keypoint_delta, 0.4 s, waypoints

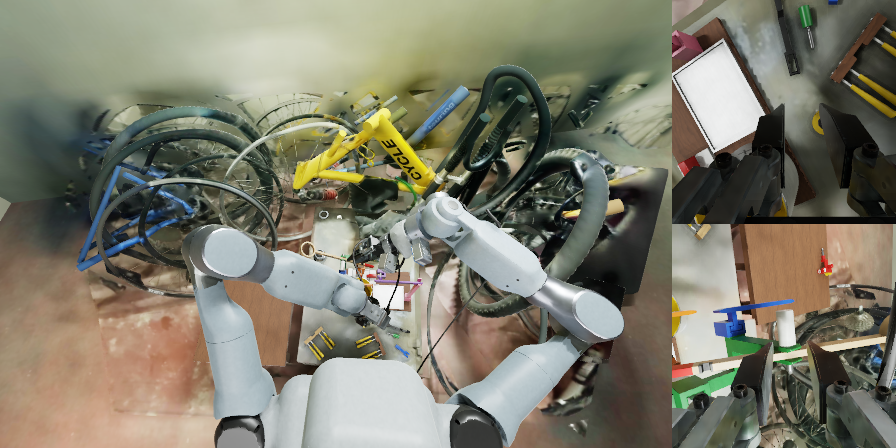R 40 860 321, -71 69 -10, -70 -71 8, 24. L 119 1059 193, 35 94 -1, -52 18 -83, 22. Camera 1187, -1 89 46, 100 1 0

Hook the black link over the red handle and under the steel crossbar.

R500500500504504501498497501 L563588506526484469506500470
